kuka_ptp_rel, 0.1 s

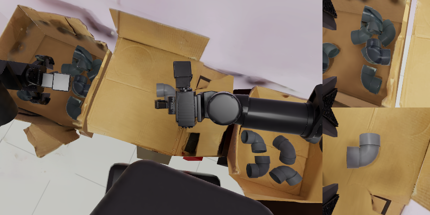R joints -71 -31 99 -112 -130 7 -72, 380 -1 98, 33 9 -94, 16 -99 -4, 82. L joints -63 88 -84 -124 -8 40 -52, 391 446 146, 27 12 -96, -96 2 -27, 82. Camera 161 28 864, 24 3 -97, 11 -99 0

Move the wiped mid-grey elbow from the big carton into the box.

R: PTP_REL {A1 0.00, A2 0.03, A3 0.02, A4 -0.08, A5 0.00, A6 -0.05, A7 -0.04}
R: GRIP(82.2)
L: PTP_REL {A1 0.02, A2 0.10, A3 -0.02, A4 -0.10, A5 0.00, A6 0.03, A7 0.04}
L: GRIP(82.4)
